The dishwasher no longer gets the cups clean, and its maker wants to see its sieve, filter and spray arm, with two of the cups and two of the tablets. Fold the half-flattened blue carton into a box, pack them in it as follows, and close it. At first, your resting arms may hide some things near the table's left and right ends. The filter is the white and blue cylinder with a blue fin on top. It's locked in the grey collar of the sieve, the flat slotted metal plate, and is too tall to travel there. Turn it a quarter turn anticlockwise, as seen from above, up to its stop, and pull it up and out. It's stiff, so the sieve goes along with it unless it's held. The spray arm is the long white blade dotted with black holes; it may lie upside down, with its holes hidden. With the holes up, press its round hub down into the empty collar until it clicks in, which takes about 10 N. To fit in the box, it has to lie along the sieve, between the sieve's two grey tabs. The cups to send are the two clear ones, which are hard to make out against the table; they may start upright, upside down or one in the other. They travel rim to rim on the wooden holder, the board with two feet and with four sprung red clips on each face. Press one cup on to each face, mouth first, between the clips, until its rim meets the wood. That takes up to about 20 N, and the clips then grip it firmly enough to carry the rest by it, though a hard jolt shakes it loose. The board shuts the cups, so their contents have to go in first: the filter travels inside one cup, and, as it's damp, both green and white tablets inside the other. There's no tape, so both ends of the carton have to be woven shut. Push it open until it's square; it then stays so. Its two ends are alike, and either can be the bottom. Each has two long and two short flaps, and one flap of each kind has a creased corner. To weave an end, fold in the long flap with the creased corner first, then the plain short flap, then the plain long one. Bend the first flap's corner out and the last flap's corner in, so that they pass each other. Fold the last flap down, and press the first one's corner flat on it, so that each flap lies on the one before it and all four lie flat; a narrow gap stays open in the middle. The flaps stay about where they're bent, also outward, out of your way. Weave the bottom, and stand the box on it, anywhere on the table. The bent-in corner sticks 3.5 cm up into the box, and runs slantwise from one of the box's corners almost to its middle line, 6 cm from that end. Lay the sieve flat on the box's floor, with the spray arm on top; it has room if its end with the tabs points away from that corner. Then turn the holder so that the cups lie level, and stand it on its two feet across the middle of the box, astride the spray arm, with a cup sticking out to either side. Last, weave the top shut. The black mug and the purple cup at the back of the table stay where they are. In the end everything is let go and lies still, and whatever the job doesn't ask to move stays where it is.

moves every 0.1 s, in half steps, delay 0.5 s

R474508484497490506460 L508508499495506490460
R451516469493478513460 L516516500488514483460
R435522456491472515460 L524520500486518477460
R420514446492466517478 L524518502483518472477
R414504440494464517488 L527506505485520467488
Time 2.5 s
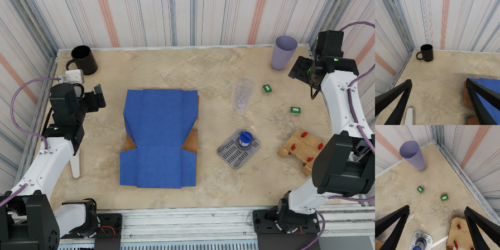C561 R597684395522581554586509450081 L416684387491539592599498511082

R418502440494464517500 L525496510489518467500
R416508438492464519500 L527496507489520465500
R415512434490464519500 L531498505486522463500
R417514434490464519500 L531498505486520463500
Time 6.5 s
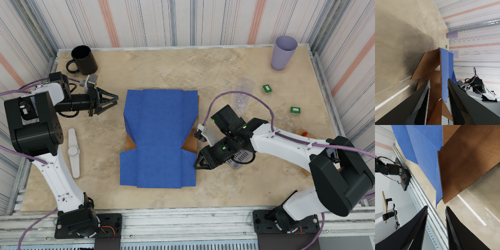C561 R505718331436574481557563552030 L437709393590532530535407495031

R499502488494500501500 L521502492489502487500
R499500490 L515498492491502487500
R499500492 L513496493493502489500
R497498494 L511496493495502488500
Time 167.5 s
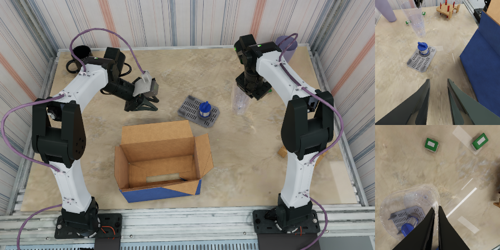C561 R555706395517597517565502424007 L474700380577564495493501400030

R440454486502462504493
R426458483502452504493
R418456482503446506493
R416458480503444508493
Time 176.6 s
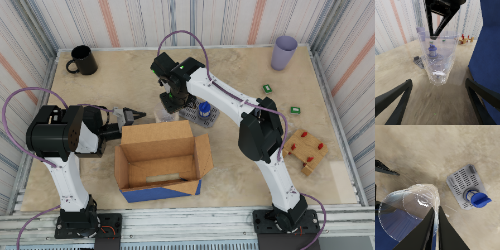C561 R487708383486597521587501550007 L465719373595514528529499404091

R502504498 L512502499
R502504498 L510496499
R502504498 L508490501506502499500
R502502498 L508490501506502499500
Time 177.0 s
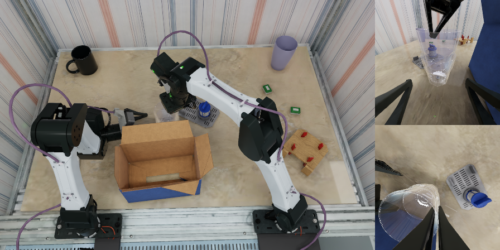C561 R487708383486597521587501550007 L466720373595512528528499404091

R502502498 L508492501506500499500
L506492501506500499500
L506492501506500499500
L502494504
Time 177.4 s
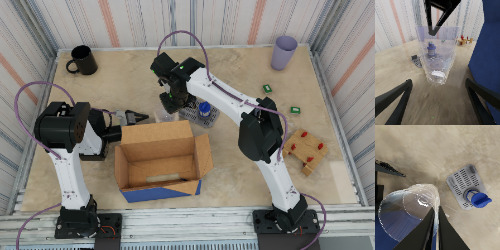C561 R487708383486597521587501550007 L467722372596511527528497404091

L500496504
hold
hold
hold
hold
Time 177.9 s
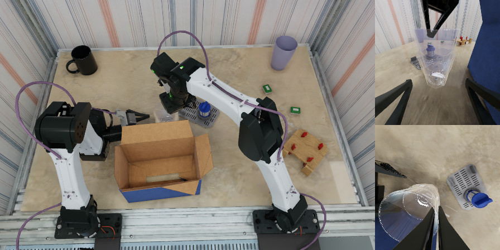C561 R487709382486597521587502550007 L468721372596511526527499404091

hold
L509504507500504498500
L519504512500512498500
L532506519500518496500
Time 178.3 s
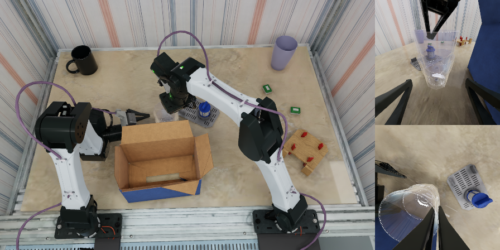C561 R487709382486597521587502550007 L468720372596510526527500404091

L540504518500522496500
L529510505494518497500
L528510497492516497500
L524512496490516497500
L528512497492516499500
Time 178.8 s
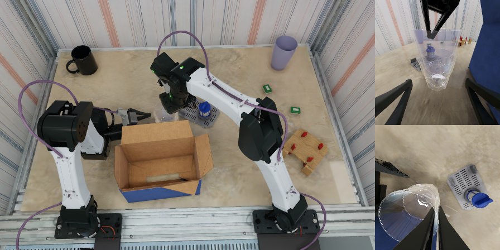C561 R487709382486597521587502550007 L470720375597509524524502403091

L520508496494512499500
L516508496492510499500
L514512497492510499500
L516512498492512499500
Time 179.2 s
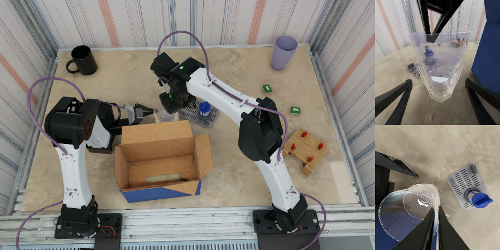C561 R487709382486597521587502550007 L475721377598508517517502401091

L518510498494512499500
L518508498494512499500
L512510497492510501500
L508510495492508501500
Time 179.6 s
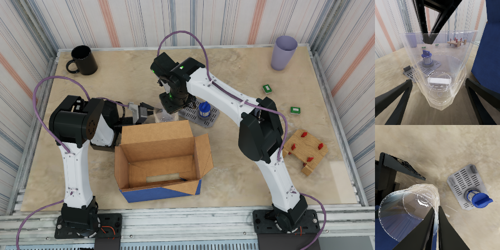C561 R487709382486597521587502550007 L478721377599507513513503401091

L501510494492506501500
L501508494494506501500
L501508494494506501500
L501508494494506501500
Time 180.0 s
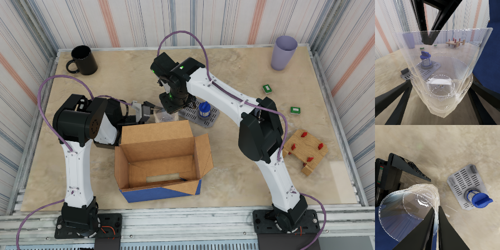C561 R487709382486597521587502550007 L481721378599506510510504401091

L501508494496506500500
L500506496
L500504498
hold
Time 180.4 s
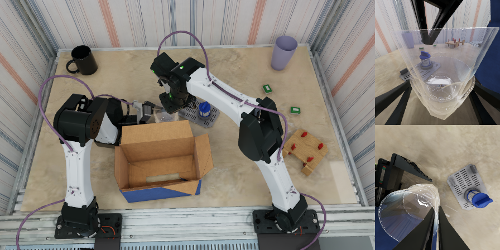C561 R487709382486597521587502550007 L481721378599507509509502400091

hold
hold
hold
hold
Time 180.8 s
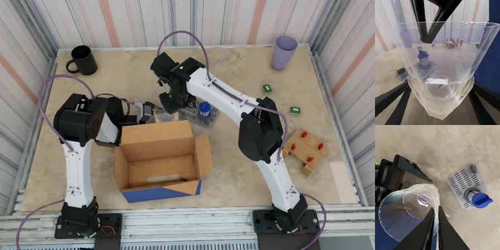C561 R487709382486597521587502550007 L481722377600507506506499400091

hold
L500500500500498500465
L500500500500498500465
L500500500500498500478
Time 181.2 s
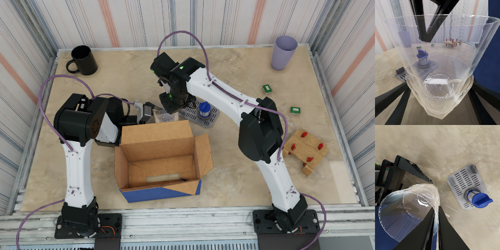C561 R487709382486597521587502550007 L481722377600507506506500400091

L500500502500498500478
L500500502500498500478
hold
hold
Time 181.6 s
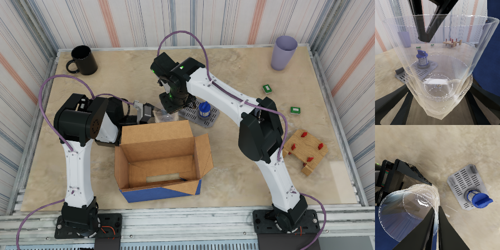C561 R486709382486597521587502550007 L481722377600507506506500400079

L498506502496496500490
L498510500494496501490
R504498498 L498514500490496503490
R506494495 L498518498488496503490
R506490495 L498518498490496503490
R506486495498500498493 L498516496490496503490
R506480495 L498516496490496503490
R508474495 L498518496490496503490
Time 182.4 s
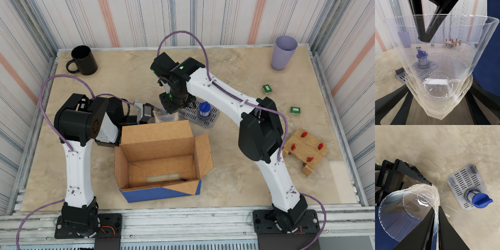C561 R486709382486597521587502550007 L481722377600507506506500400079

R507466493 L498516496490496503490
R507460493 L498516496490496503490
R509454493498500498493 L498516496490496503490
R509448493 L498516496490496503490
R509440493 L498516498490496503490
R511434491 L498516498490496503490
R511428491 L498510498494498501490
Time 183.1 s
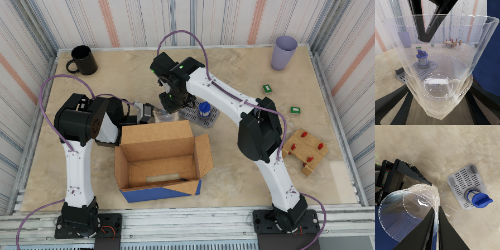C561 R486709383486597520587502550007 L481722377600507506506500400079

R513422491 L500504498498498500490
R513418491 L500502500
R511412493506500503493 L498500502502498500490
R506410499509500507493 L496500504
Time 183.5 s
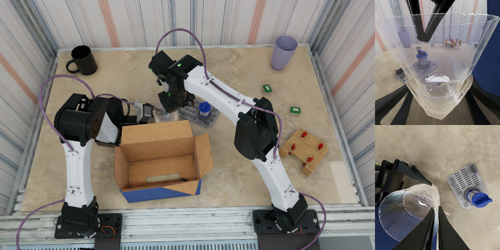C561 R486708383488598518587501550007 L481722377600507506506500400079

R502408504513500511493 L497500506
R501420506513502511493 L495500507
R501434508513502509493 L495500507
R501434508513502509493 L495500507
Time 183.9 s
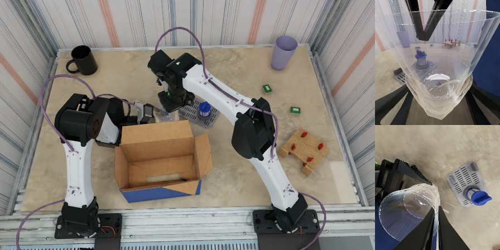C561 R487708382491598515587501550007 L482722376600506504504498400079

R501436508513502509493 L495500507
R501440510513502509493 L495500507
R501440510513502509493 L495500507
R501446510513502507493 L497500506
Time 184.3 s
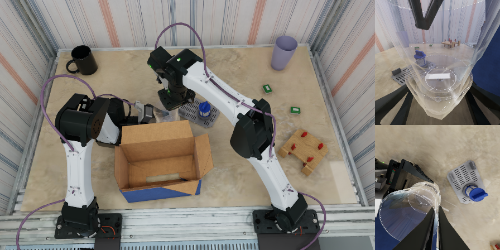C561 R487704381490598515587502550007 L482722376600506504504498400079

R501454510513502507493 L497500506
R501464512513502505493 L496500504
R499470510511502505493 L496500504
R499474510511502505493 L496500502
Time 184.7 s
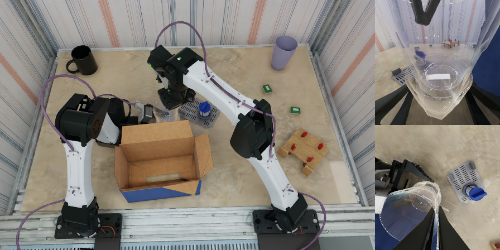C561 R487701381489598515586502550007 L482722376600506504504499400079

R499480510508502503493
R499488508506502501493
R499498508 L502500496
R499504506 L502500496
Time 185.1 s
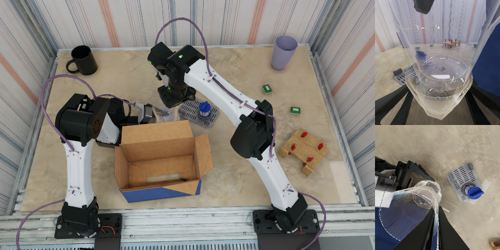C561 R487699381488598516586503550007 L482722376600506505505500400079

R499506506 L502500496
R498506504 L502500496
R498506504
R496506502
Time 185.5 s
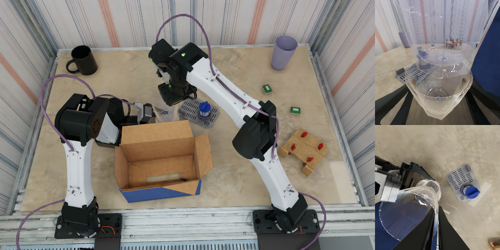C561 R487696381486597519586503550007 L482722377600506507507500400079

R498508502
R498508502
R498508502
R498508502
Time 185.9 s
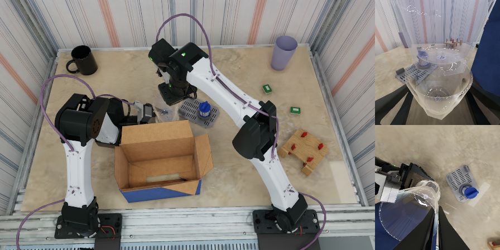C561 R487695382486597520587502550007 L482722377600506507507500400079

R498510500
R500512500
R500512500
R502498498 L502500498498502500514
R506484495500500500493 L502500498498502500514
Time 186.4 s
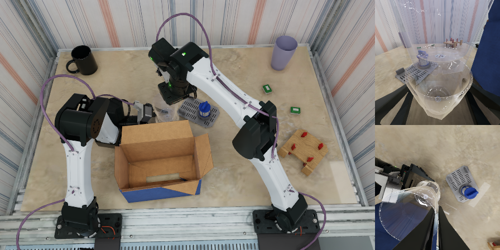C561 R487695382486597520587502550007 L482722377600506507507500400079

R510476499502500502493 L502500498498502500512
R516476498500502502493 L502494500
R539474508502508502493 L486490499506494499500
R560468516502512504493 L470488499506486501500
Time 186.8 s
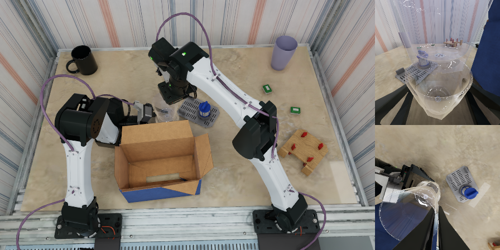C561 R487695382486597520587502550007 L482722377600507507507500400079

R584464520502518502493 L458486498506482501500
R597454529505522506493 L456476504510480503500
R599448528507522507493 L461464508516482502500
R572454517507516505493 L475458511518486502500
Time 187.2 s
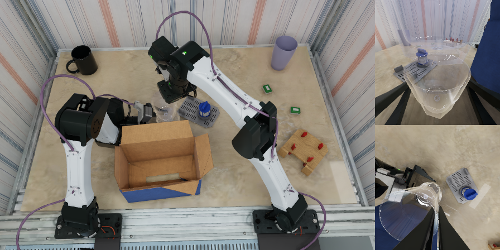C561 R486693382485596521587503550007 L481723377600507506507497400091

R570464515507516505493 L483460510516490502500
R574474517504516504493 L487466507512492503500
R588478517504520504493 L484468504508492503500
R572472517507516505493 L486470505508494503500
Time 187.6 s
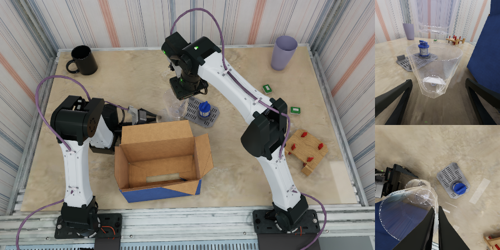C561 R500692386489597521591502540007 L474726374598510515516491402091

R572476521509518505493 L489470507508494503500
R570484521509518505493 L491470507508496503500
R581494524509520505493 L490470505508494503500
R564492522509516505493 L492470505510496501500
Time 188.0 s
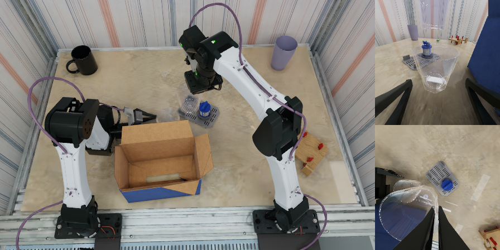C561 R511691389491597521595502532007 L472725374598511518519493402091

R565496524511516505493 L492470505510496501500
R563502524513516507493 L492470505510496503500
R573512523511518505493 L490468505510496503500
R558502520511514505493 L490466505512496503500
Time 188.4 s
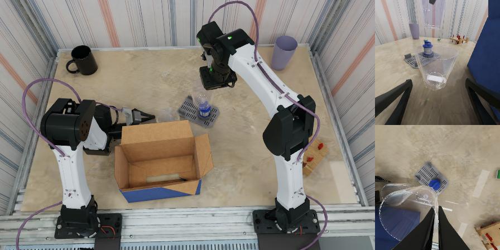C561 R522693392493597522597502523007 L471724374597513520521492403091

R561502524511514505493 L490470505510496503500
R562508520511514505493 L490472503508496503500
R572516517508516503493 L490472503508494503500
R561508512508514503493 L492470505508496503500
